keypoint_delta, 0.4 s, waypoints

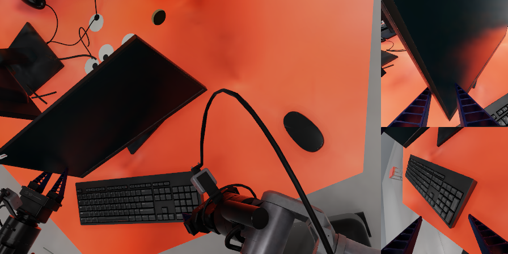R -343 778 -127, -80 60 6, 54 67 52, 83. L -720 694 -42, 28 37 88, 95 3 -31, 40. Camera 862, -42 90 8, 91 42 0

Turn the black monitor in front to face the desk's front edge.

R501500501497498497502504501 L500500500462499513539501488
